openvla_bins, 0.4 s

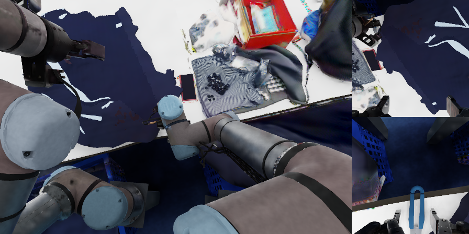R -7 51 843, 3 26 96, -100 2 3, 48. L -238 -164 484, 9 -13 99, -99 -8 9, 88. Camera 819, -3 -38 -93

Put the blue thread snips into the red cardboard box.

128 128 128 128 128 128 0 128 128 128 128 128 128 255
